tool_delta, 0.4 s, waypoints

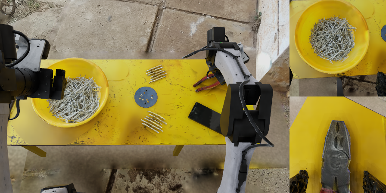R 312 835 486, 45 87 21, 44 -1 -90, 63. L -245 548 292, 6 88 47, 99 -1 -10, 94. Camera 854, 0 91 42, 100 0 0

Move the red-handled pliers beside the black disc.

R500500500500500500458
